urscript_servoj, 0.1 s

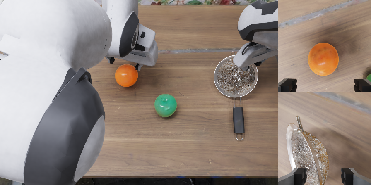R joints -18 38 5 -101 6 132 0, 627 -381 92, -7 15 -99, 45 -88 -17, 47. L joints -32 33 14 -105 -12 136 51, 611 35 130, -1 0 -100, -32 -95 1, 75. Camera 84 -1 796, 53 -1 -85, -2 -100 0
servoj([-0.3091, 0.6565, 0.0872, -1.7563, 0.1038, 2.3035, -0.0012]) # right
rq_move(102) # right
servoj([-0.5644, 0.5817, 0.2495, -1.8254, -0.2035, 2.3751, 0.8982]) # left
rq_move(11) # left

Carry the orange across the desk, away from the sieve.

servoj([-0.3087, 0.6506, 0.0861, -1.7630, 0.1024, 2.3043, -0.0007]) # right
rq_move(101) # right
servoj([-0.5611, 0.5882, 0.2473, -1.8206, -0.2048, 2.3802, 0.9020]) # left
rq_move(1) # left
